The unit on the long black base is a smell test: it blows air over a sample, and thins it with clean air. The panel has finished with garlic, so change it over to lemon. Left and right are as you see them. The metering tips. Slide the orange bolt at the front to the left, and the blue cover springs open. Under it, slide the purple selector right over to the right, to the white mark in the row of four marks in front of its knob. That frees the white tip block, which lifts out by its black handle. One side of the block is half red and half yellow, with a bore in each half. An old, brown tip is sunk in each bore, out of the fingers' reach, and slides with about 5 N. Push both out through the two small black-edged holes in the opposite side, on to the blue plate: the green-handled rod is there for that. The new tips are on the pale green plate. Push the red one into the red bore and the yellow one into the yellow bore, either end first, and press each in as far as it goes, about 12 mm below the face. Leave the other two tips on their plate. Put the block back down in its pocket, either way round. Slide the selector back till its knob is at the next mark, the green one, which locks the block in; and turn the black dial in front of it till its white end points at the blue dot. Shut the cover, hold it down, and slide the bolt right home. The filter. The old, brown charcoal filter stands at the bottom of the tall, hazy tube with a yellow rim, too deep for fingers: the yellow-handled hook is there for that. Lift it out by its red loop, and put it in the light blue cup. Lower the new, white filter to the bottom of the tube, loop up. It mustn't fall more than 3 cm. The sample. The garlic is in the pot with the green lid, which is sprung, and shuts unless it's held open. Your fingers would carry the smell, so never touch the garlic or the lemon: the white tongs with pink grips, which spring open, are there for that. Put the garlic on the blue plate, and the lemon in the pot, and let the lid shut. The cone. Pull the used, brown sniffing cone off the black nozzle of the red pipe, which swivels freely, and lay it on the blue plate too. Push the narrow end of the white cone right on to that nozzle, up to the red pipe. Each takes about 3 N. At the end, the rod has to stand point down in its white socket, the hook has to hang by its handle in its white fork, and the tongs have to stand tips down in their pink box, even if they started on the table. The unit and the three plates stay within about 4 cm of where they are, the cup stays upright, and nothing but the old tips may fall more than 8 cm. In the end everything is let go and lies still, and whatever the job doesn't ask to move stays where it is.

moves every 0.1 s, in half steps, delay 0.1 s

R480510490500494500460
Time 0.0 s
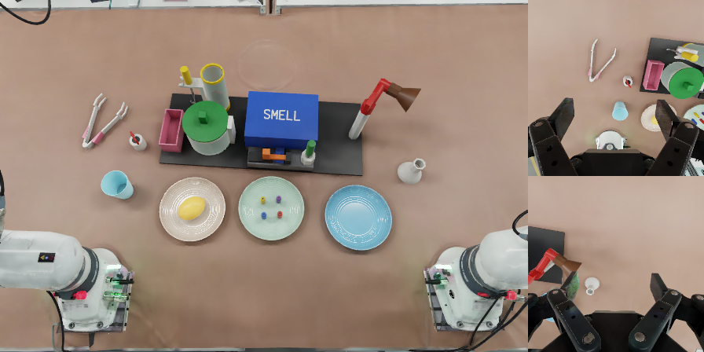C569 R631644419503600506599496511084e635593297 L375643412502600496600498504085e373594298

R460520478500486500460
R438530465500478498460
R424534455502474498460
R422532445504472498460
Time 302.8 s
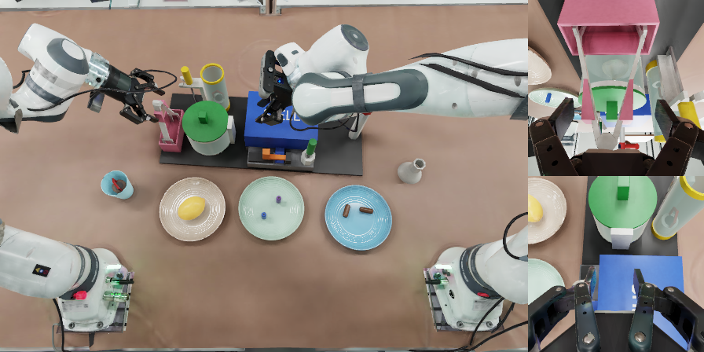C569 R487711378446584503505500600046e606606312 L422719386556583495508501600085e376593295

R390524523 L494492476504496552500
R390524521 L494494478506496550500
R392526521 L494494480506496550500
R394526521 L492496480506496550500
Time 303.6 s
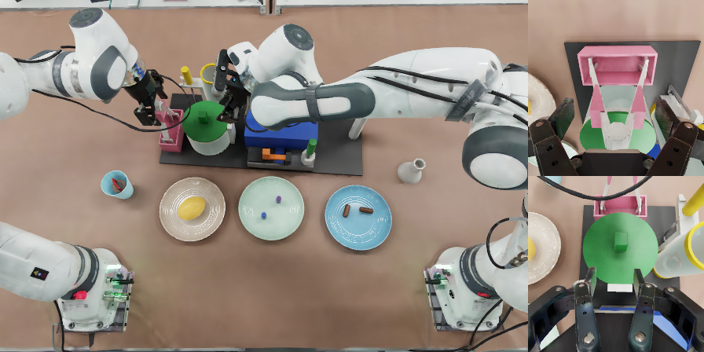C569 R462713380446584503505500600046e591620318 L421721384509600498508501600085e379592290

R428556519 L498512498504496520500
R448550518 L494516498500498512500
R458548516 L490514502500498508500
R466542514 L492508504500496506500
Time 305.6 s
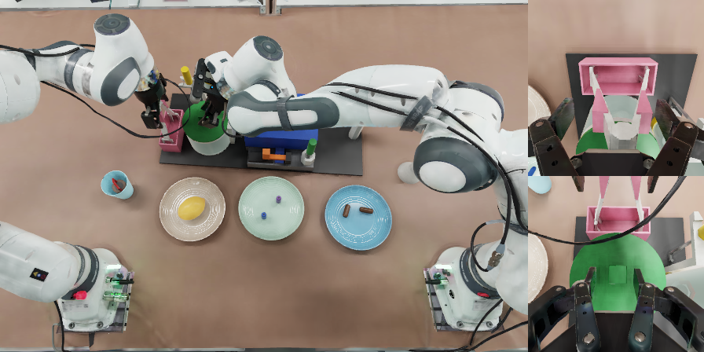C569 R450723382446584502505501600046e581634321 L421723384500600500506500600085e380593291

R492522504
R492522504
R492522504
R492522504
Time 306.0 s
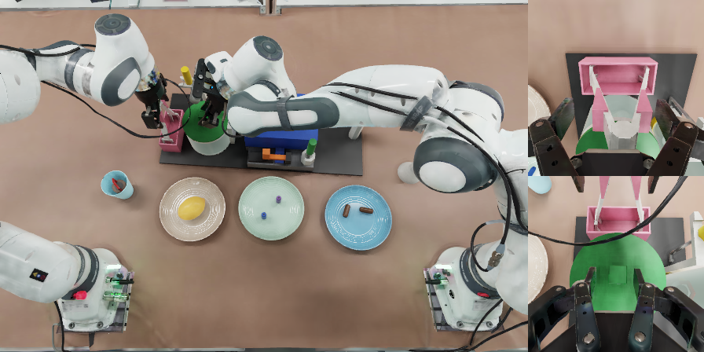C569 R450723382447585503505500600046e581634321 L421723384500600500506500600085e380593291

R490520504
R490514504
R494506504
R496500504
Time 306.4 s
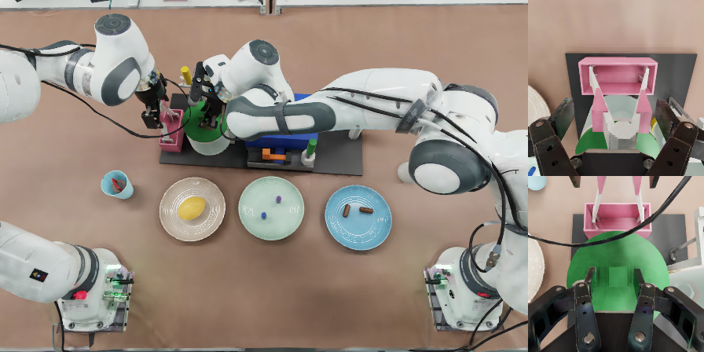C569 R449726382448585503507500600046e580636321 L421724384500600500506500600085e380593291

R500496504
R500496504
hold
hold
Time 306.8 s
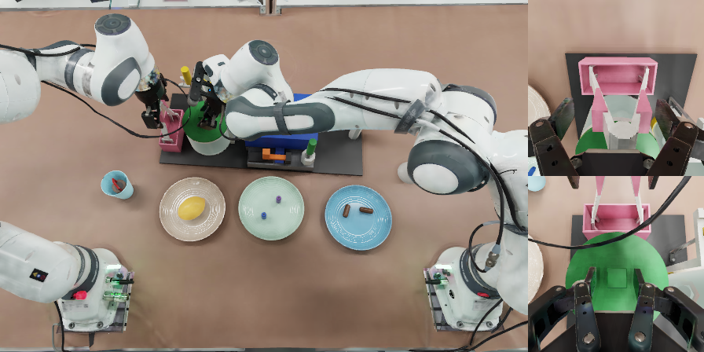C569 R449726383448585504507500600046e579636321 L421724384500600500506500600085e380593291

hold
R500500500500500500460 L500498500500502500464
R500500500500500500460 L500498500500502500464
R500500500500500500460 L500500500500500500464
R500500500500500502470 L500500498500500500478
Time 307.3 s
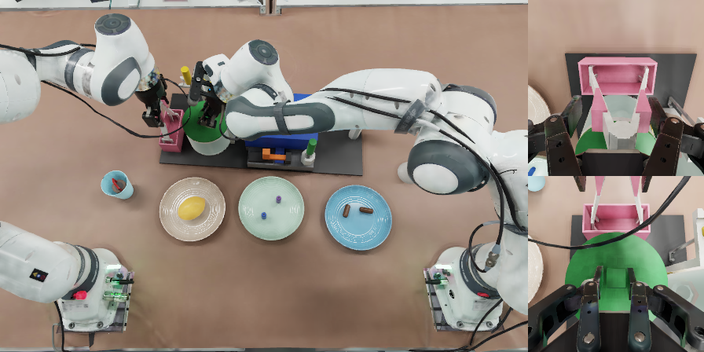C569 R449726383448585504507500600023e579636321 L421723384500600500506500600056e380593292

R500500498500500502477 L500500498500500500492
R500500498500500502477 L498502496
R500500498500500502477 L498502496
L498502496
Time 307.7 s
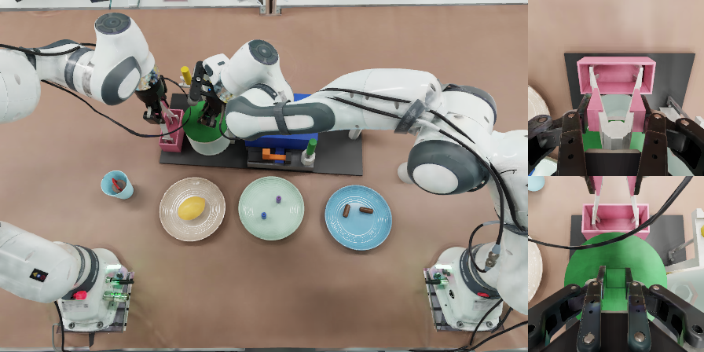C569 R449726383448585504507500600023e580636322 L421723384500600500506500600049e380593291

L498502496
L498502496
L498502496
L498502496
R508484498500500508490 L498478496
R516470498500500516490 L498456496
R526456496500500524490 L498430496
R536444496502500528490 L500408498
R546442496502500528490 L502388498
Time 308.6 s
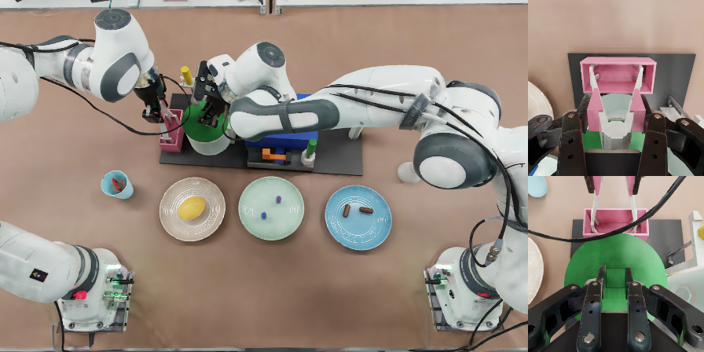C569 R450724383438578504507500600023e584634325 L421717384499600498506502600049e379592289

R554440494502500524490 L504380498
R556442494500500516490 L504390496
R560446495500500512490 L514392496
R562452495500500512490 L522394496
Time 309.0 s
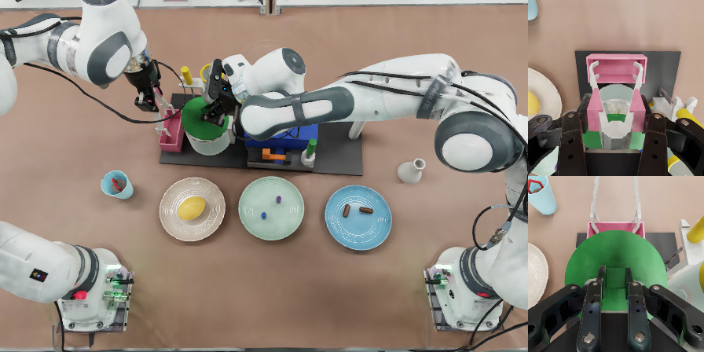C569 R452720383430571505507500600023e590631329 L421704385499600499506501600049e377591284

R562458495502500512490 L528398496
R568460495502500514490 L546418494
R574464495502500516490 L560440493
R578470495502500518490 L572464491
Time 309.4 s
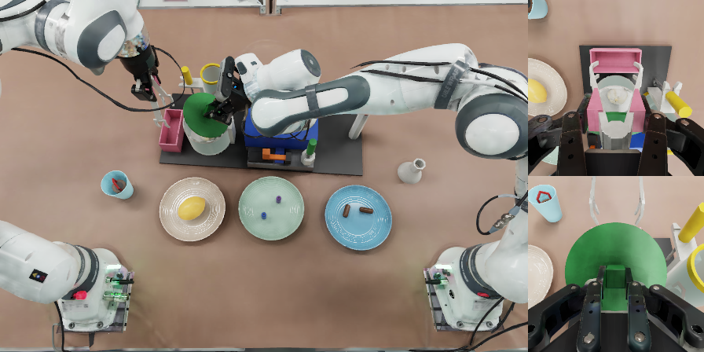C569 R457715382424565505507500600023e599630333 L425693385499600500506500600049e376591281

R578476495502500518490 L578482489
R574486495500500520490 L582492493
R570494495500500520490 L582498497
R554500496500500514490 L562498503
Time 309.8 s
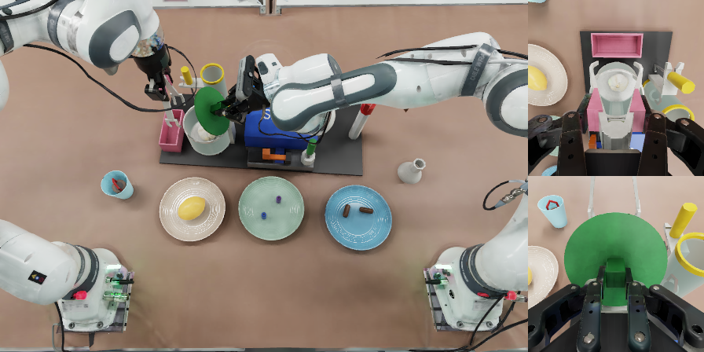C569 R466712382417555506507500600023e612631341 L437691382499600501506499600049e378591282

R548504496500500510490 L558498505
R544506496502500508490 L552496504
R544506496502500508490 L550496504
R542506496 L544494502
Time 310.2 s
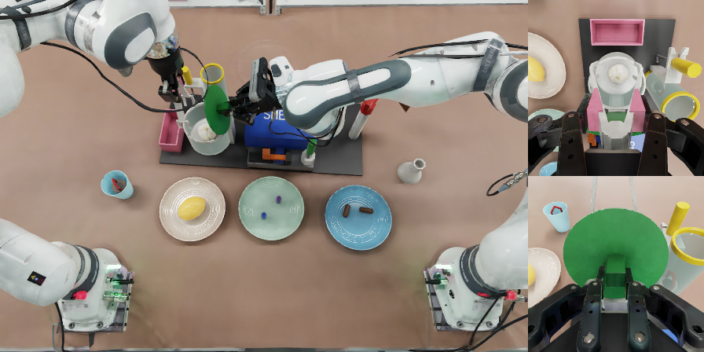C569 R469712382414551506507500600023e619635346 L442692382499600500506500600049e380591284

R542508496 L540494502
R542508496500500504490 L536492502
R540508496 L534492502
R540508496502500504490 L534492502
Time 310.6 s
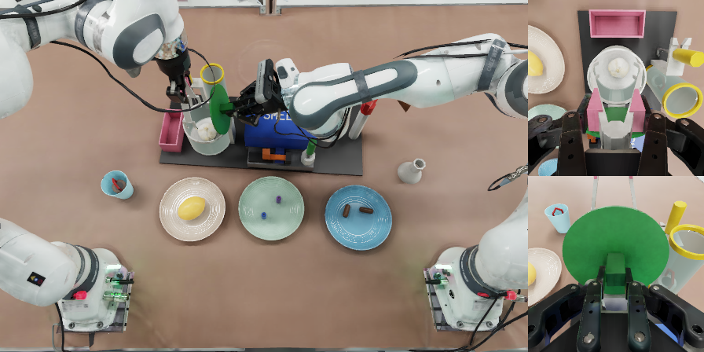C569 R471712381413549506507500600023e622638348 L446692382499600500506500600049e381592286

R540508496 L534492502
R540508496502500504490 L534494502
R536506496 L528492502
R534506496 L522492502
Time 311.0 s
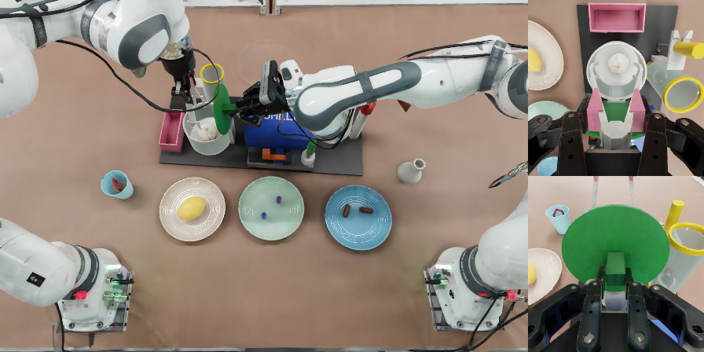C569 R473712381412547506507501600023e625641349 L449693382499600500506500600049e382592287

R530506496 L516492502
R530506498 L514492502
R528504498 L512492502
R528504498 L512490502
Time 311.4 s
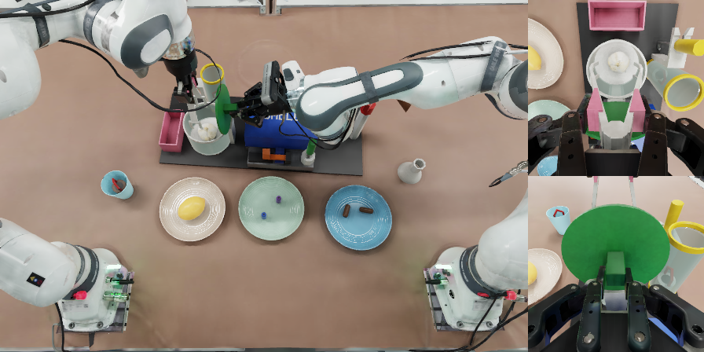C569 R473712381412547506507501600023e626642350 L449693382499600500506500600049e383592288

R528504498 L512490502
R528504498 L512490502
R528504498 L510506508
R528504498 L506520512
R528504498 L504540514
R528504498 L504558516
R528504498 L504570516
R528504498 L500578512
